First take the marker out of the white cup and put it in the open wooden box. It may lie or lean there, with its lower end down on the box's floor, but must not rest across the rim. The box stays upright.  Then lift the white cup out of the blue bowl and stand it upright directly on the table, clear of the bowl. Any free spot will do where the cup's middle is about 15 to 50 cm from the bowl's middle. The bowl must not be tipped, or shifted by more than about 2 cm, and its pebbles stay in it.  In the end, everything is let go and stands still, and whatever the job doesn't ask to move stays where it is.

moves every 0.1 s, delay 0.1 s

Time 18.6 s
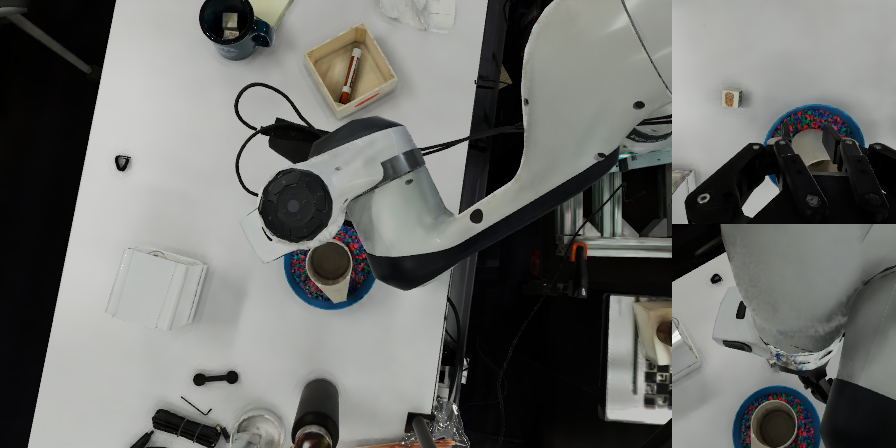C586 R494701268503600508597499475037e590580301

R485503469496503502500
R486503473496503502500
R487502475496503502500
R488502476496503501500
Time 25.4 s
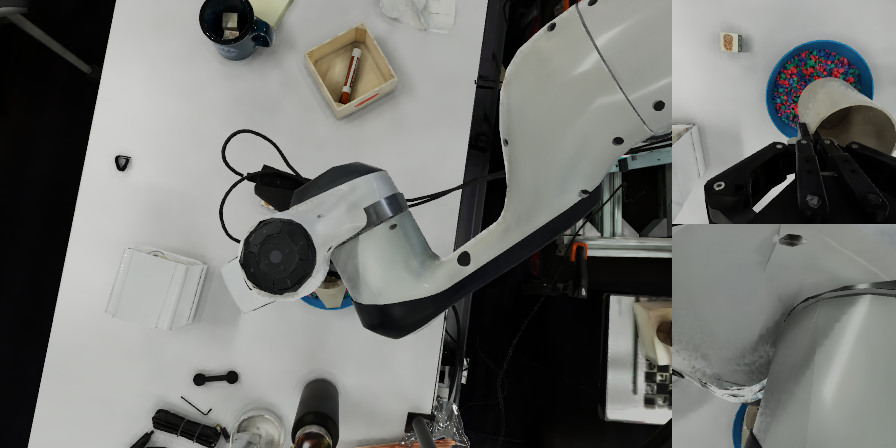C586 R487699249500600500596500472004e585583298

hold
hold
R508502513
R515502526
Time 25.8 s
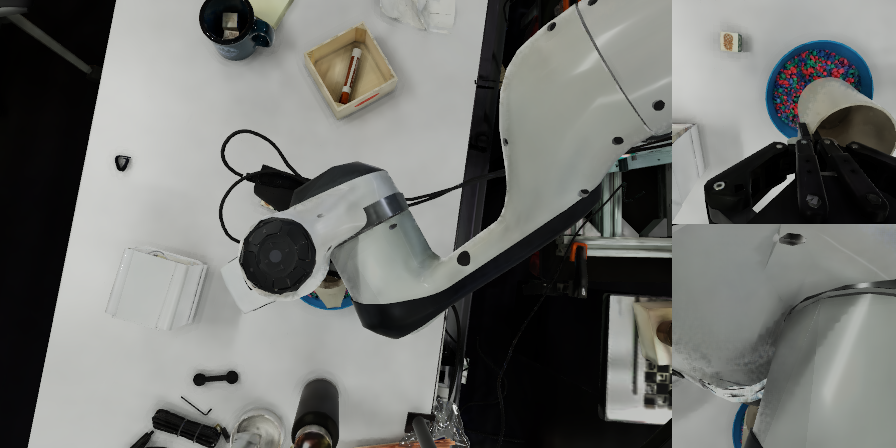C586 R488699249500600500596500473004e586583298

R517501530
R522499536
R524498539
R527498541
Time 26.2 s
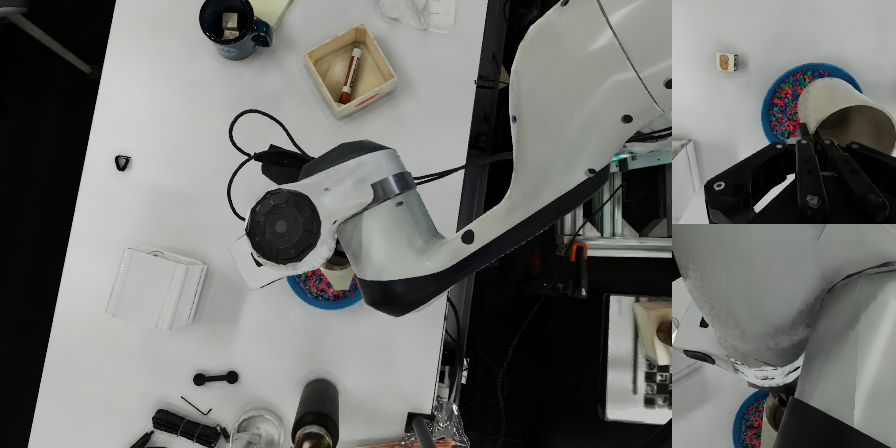C586 R492700258503600500596498473004e589581301

R529499544
R529499545500500503496
R529499545500500503496
R528499545500500503496
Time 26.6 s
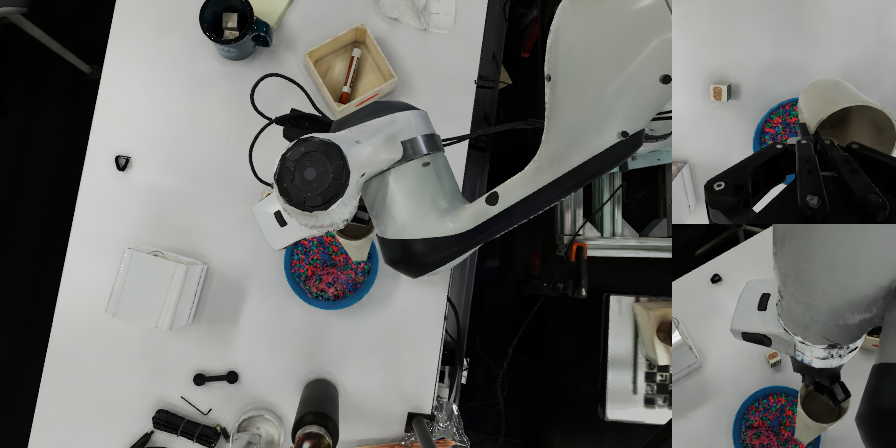C586 R498700268503600500596497473004e595577304

R528500545499500504496
R527501544499500504496
R527508543499500504496
R526515541500500504496
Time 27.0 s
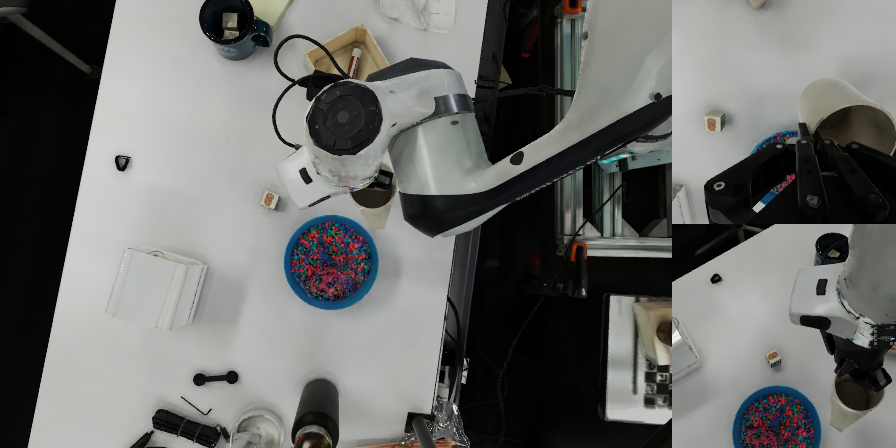C586 R507700283503600500596497473004e603573307

R522517534500500504496
R518526527500500503496
R513533522500500503496
R508526514500500503496
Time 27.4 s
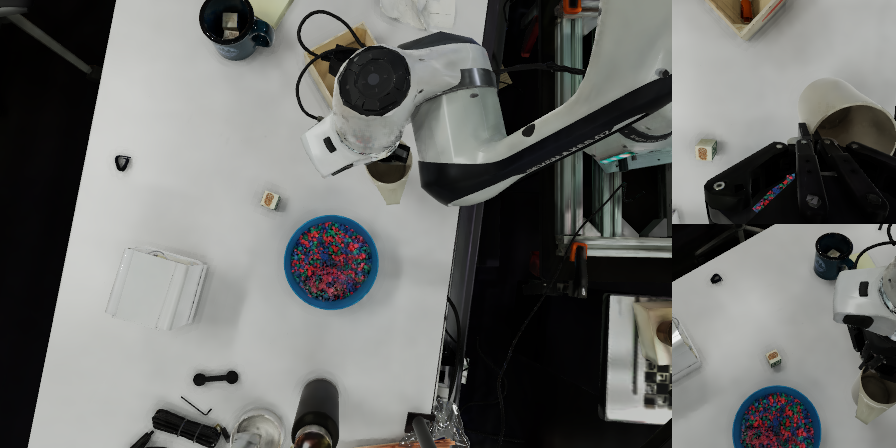C586 R513706293503600500596497473004e607572309

R503533510500500503496
R499539506500500503496
R497538505
R497535505
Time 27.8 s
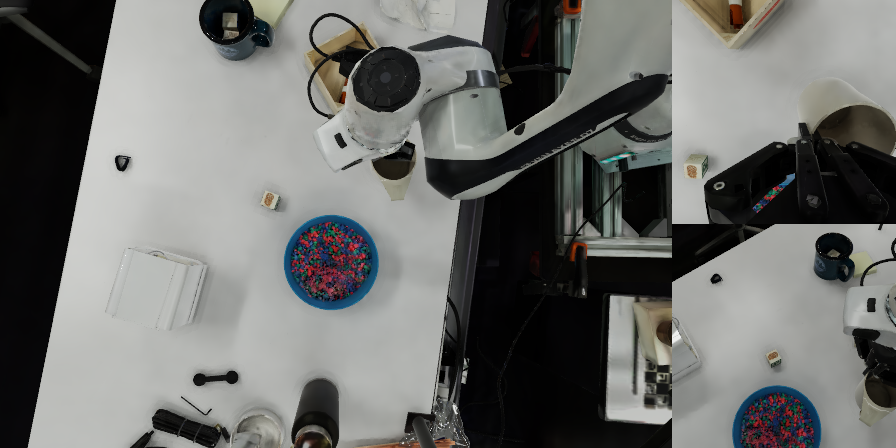C586 R516715295502600499596498472004e603573309

R495527505
R495521505501499503496
R494514505501499503536
R495510505502499503536
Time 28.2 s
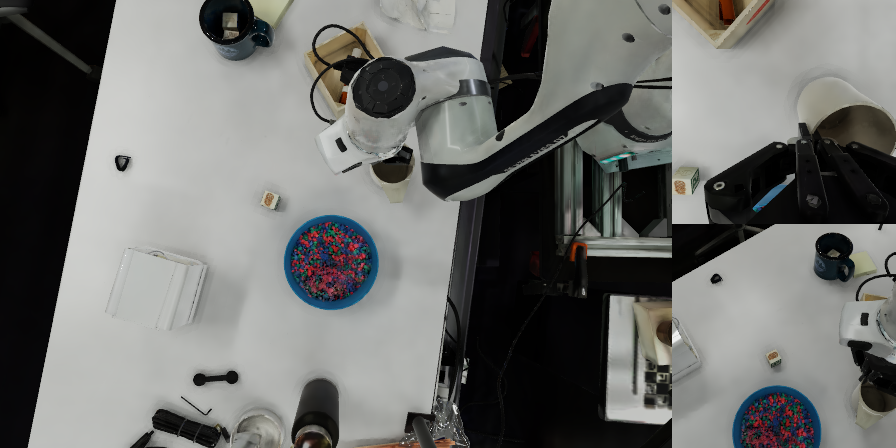C586 R516723295503600498596497472006e597575309

R495506505502499503533
R495505505502499503524
R495504505502499503515
R495504505502499503506
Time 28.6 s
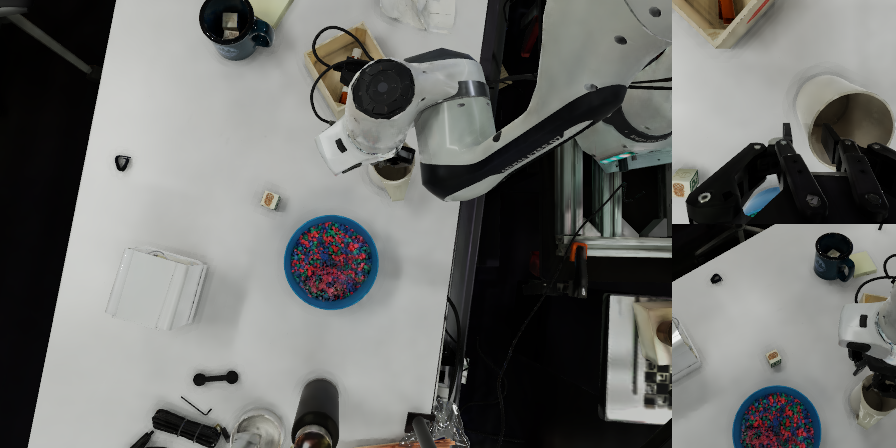C586 R516724295502600498596497472038e596576309

R495493505502499503505
R496482505502499503505
R497464504501500502511
R498448503501500501507
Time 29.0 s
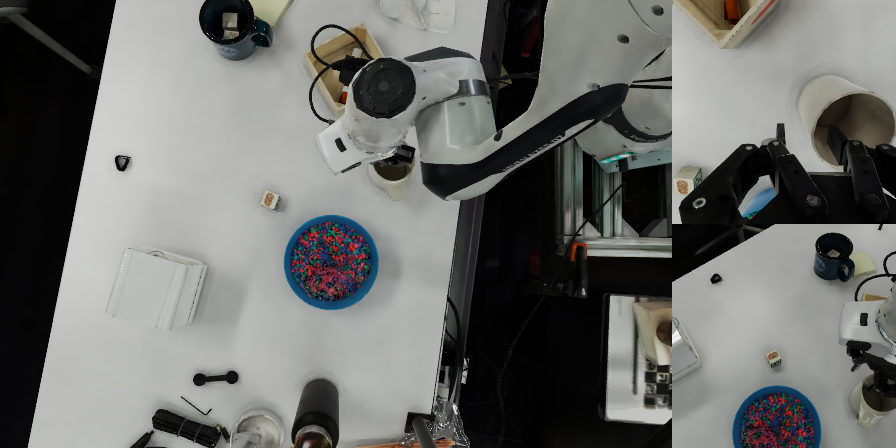C586 R515722295501600499596499472047e598575309

R501437503501500501512
R502432502501500501507
R504451500500500500507
R505470499
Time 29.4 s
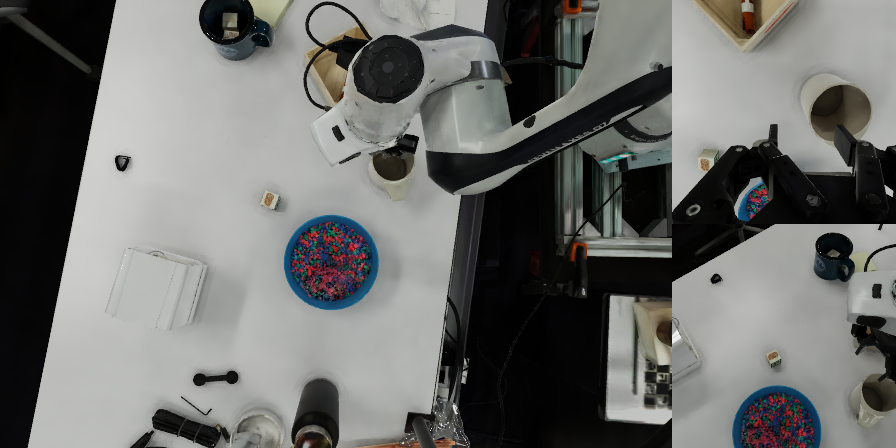C586 R514708296500600500596500472058e607572309

R505488497
R504498497
R503500497
R503500497
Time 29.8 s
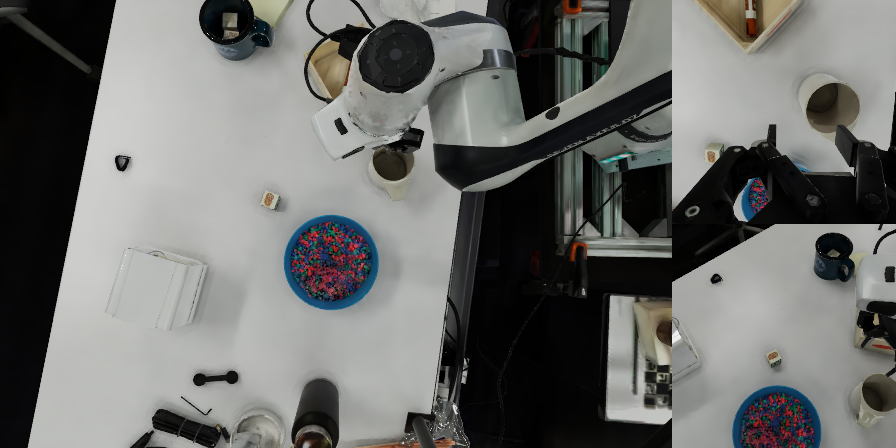C586 R514701297499600501596501472060e613570309

R502500497
R501500498
hold
hold
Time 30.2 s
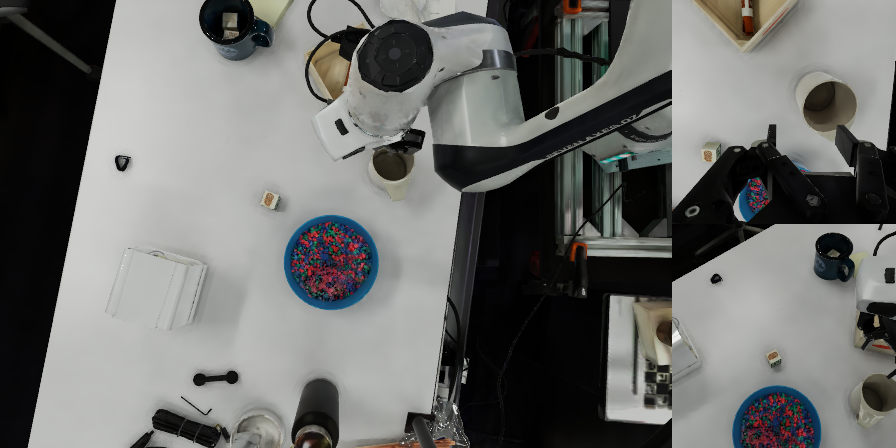C586 R515701296500600500596500472060e613570309

hold
hold
hold
hold
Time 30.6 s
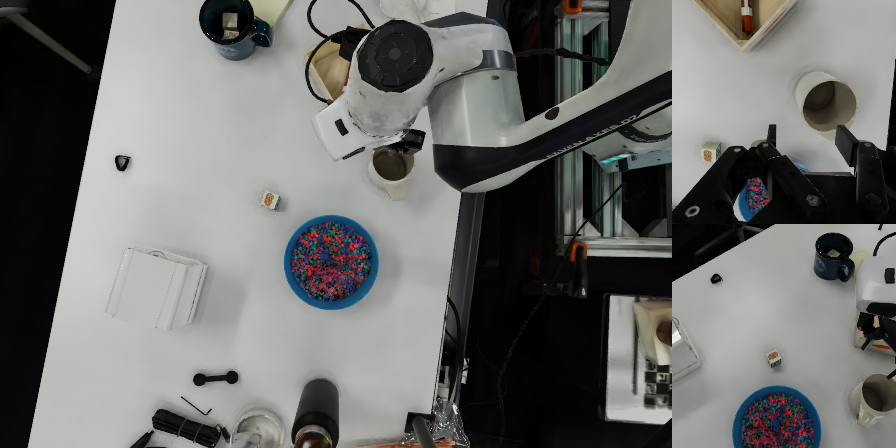C586 R515701296500600500596500472060e613570309

hold
hold
hold
hold
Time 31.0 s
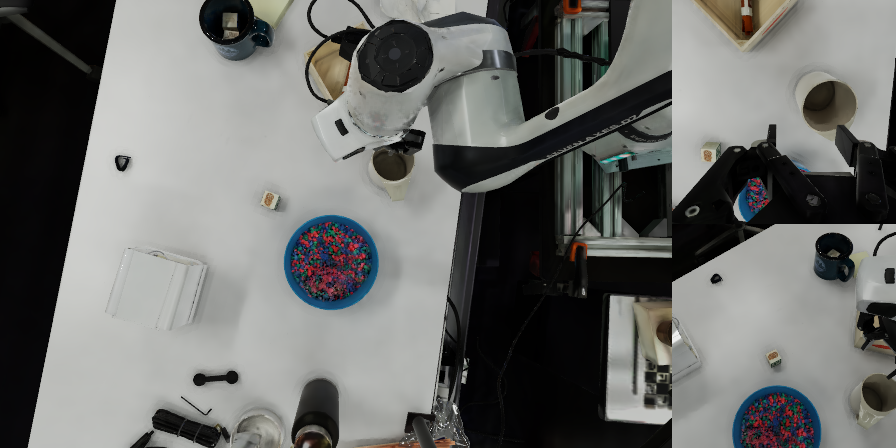C586 R515701296500600500596500472060e613570309

hold
hold
hold
hold
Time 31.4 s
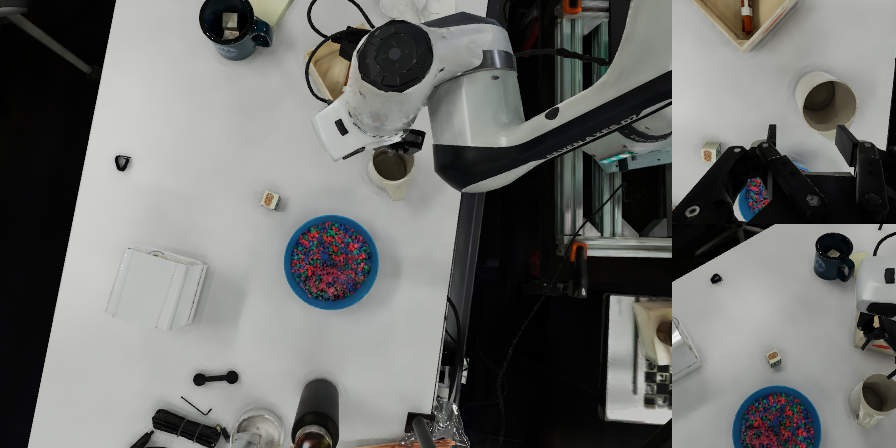C586 R515701296500600500596500472060e613570309

done
